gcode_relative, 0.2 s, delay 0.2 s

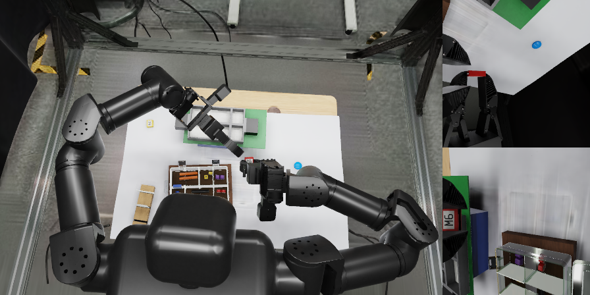R 336 -138 145, 48 22 -85, -15 98 16, 27. L 368 -97 169, -46 -74 -49, -53 -22 82, 27. Camera 11 -47 1252, 32 0 -95, 5 -100 1

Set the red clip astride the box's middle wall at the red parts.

T1 G91 G1 X0.5 Y-0.8 Z-0.1 A-0.1 B0.1 C-0.1 S15.2
T2 G91 G1 X-0.2 Y1.2 Z-0.4 A0.0 B0.0 C0.0 S27.6
